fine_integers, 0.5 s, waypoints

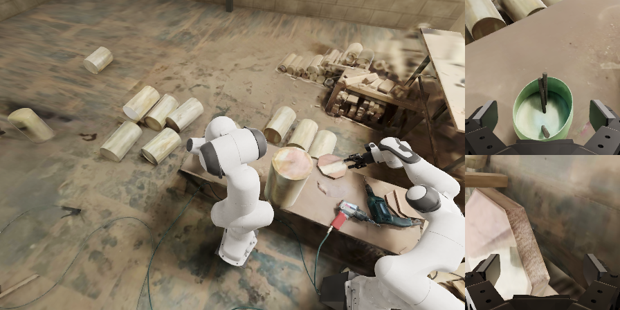R 701 -149 16, -23 70 -68, 18 -65 -73, 77. L 394 556 137, 57 -42 -70, -59 -81 1, 85. Camera -280 228 1181, 52 24 -82, 41 -91 -1
70070,-14886,1641,-22989,-3285,1747,7718,39366,55614,13702,25635,-8296,10662,8495

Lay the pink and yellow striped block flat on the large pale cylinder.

70021,-14133,1334,-22599,-3699,1717,7684,39367,55609,13700,25640,-8296,10649,8459
